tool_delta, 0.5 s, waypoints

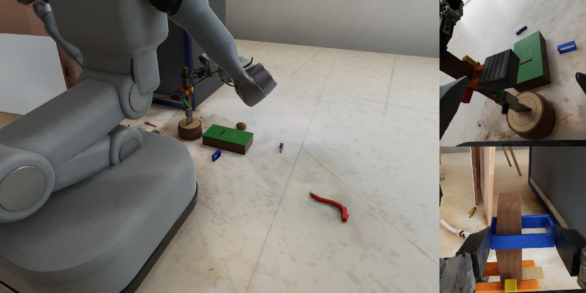R -158 415 1260, -83 26 50, 51 -2 86, 58. L -287 458 1151, 93 36 -5, -26 56 -78, 101. Camera 755, 0 56 83, 100 0 0

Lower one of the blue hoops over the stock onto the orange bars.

R485499504501500500459 L500500500500500500501
